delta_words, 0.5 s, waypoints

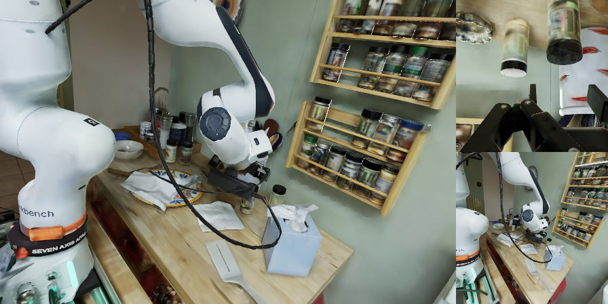R 145 348 713, 43 63 65, -85 3 53, 59. Camera 514, 6 37 93, 98 -17 0

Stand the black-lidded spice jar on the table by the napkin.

R left 13 down 1 tipaway 1 ccw 1 tipleft 2 open 1
